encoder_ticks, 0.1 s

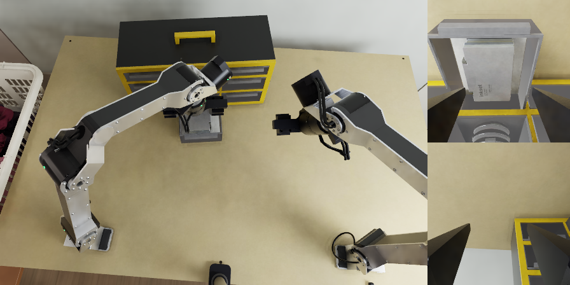R joints 37 87 73 -54 10 26, 300 -170 145, 40 6 -91, -13 99 0, 71. L joints -40 111 95 -61 -15 -49, 340 101 109, 33 6 -94, -14 99 1, 79. Camera -45 22 794, 40 3 -92, 7 -100 0
2469,3034,2883,1432,2163,2349,71,1592,3316,3126,1357,1872,1492,79

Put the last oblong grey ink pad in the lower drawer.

2469,3034,2883,1432,2163,2349,72,1599,3191,3057,1335,1848,1506,80
